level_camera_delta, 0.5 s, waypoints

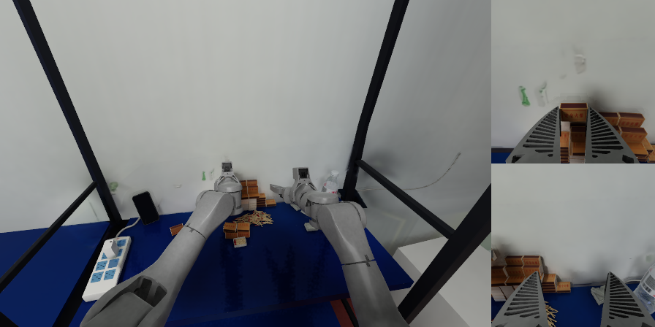R 174 491 677, -7 44 90, 100 0 8, 119. L -84 508 741, -13 43 89, 99 0 15, 48. Base. Camera 685, 0 49 87, 100 -1 0

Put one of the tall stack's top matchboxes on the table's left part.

R500500500500500500500 L493486483500500500498 B500500500
